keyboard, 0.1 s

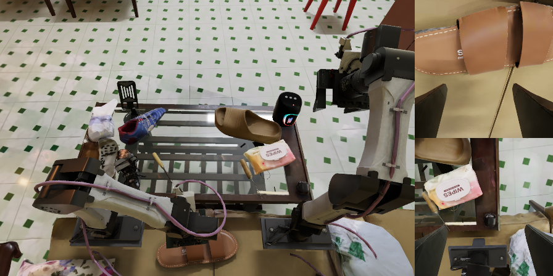R 362 528 446, 1 86 51, 100 0 -4, 87. L -44 830 139, 7 99 14, 99 -8 10, 75. Camera 948, 1 84 54, 100 -2 0

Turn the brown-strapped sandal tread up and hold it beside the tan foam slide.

L> f3 s1 x1
